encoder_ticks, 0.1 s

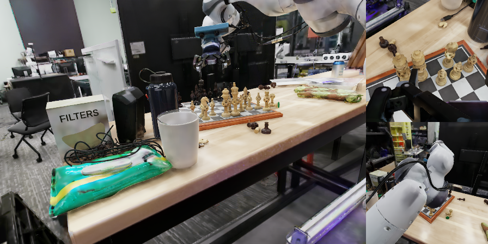R joints -33 52 48 -56 2 62 57, 580 50 179, -60 50 -63, 67 74 -5, 88. Camera -68 576 266, 82 -47 -32, -52 -85 -8
1674,2643,2594,1410,2069,2756,2691,88

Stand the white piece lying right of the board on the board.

1674,2642,2594,1409,2069,2756,2691,88
